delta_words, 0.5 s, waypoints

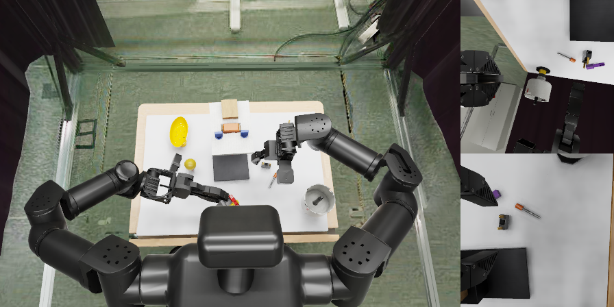R 145 1220 403, -10 99 6, -99 -10 -2, 75. L -14 1159 255, 92 33 -19, 36 -92 16, 12. Camera 1334, 1 94 34, 100 -1 0

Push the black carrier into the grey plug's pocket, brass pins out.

R right 4 down 19 away 10 tipnear 3 cw 9 tipright 5 open 1 L right 0 close 12
